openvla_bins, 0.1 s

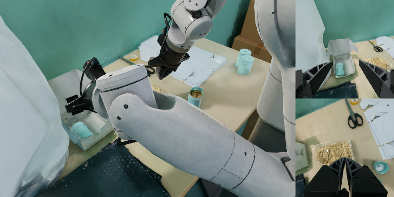R 50 -73 813, -27 52 81, 87 -24 44, 1. L -142 -10 589, -44 -6 89, 84 -37 40, 80. Camera 616, 0 -73 -68

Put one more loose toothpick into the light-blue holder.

134 126 126 117 133 135 0 128 128 128 128 128 128 255
